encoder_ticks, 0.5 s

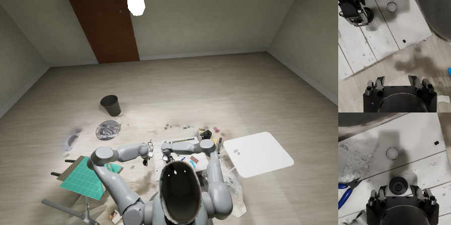R joints 20 79 -79 79 -12 3 -67, 438 40 15, 0 0 -100, 23 97 0, 56. L joints 128 52 -62 -101 -34 21 42, 419 232 75, -1 0 -100, -94 34 1, 57. Camera -51 26 1340, 65 -3 -76, -9 -100 -3
2272,2952,1146,2944,1917,2086,1284,56,3501,2635,1342,896,1663,2289,2526,57

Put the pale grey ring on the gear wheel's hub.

2299,2929,1164,2973,1936,2081,1258,70,3499,2636,1344,896,1660,2288,2524,58
